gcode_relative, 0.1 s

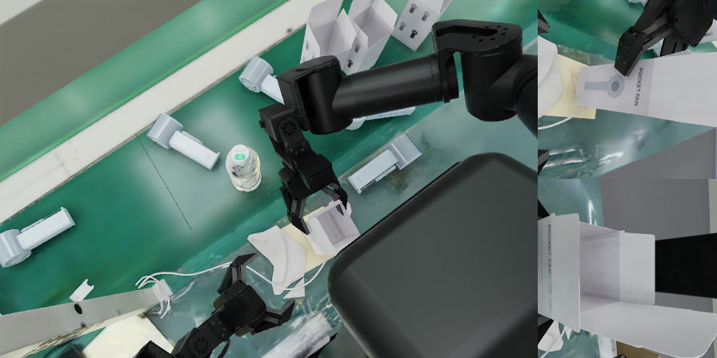R 182 -41 134, -82 10 -56, 12 99 0, 70. L 149 94 125, 7 -82 -57, -100 -9 0, 98. Camera 173 91 950, 16 -11 -98, -58 -82 0

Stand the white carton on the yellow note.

T1 G91 G1 X0.7 Y-0.6 Z-2.3 A0.1 B0.4 C0.2 S29.6
T2 G91 G1 X0.0 Y0.0 Z0.0 A0.0 B0.0 C0.0 S98.4
